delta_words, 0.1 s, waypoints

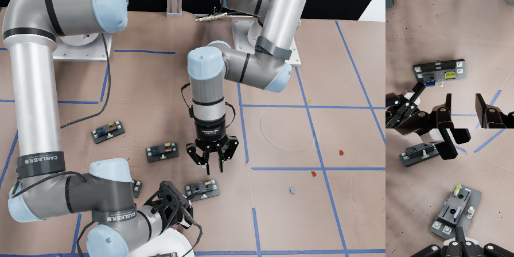R 35 778 218, 55 68 49, 66 0 -75, 0. L 100 704 283, 16 88 -45, 98 -9 17, 32. Camera 798, 5 86 50, 100 -6 0

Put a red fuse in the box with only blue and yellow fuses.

R left 1 tipaway 0 open 1 L right 5 up 17 near 1 tipaway 1 cw 3 tipright 3 close 1
